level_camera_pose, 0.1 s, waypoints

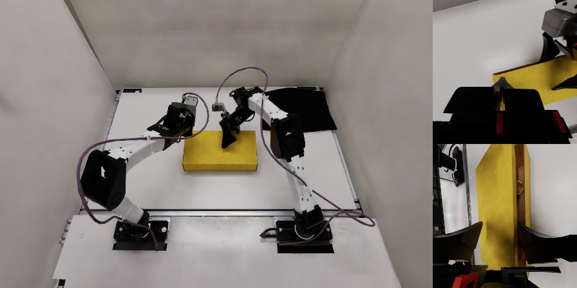R 16 854 572, -74 58 -32, 7 55 83, 84. L -131 797 602, 21 59 78, 96 3 -27, 0. Camera 946, -2 84 54, 100 2 0
R504713393426558468507555583084 L467699401521559578596503473000

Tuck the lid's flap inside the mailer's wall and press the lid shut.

R503713398424560474504544590083 L473704397530565570592499461000
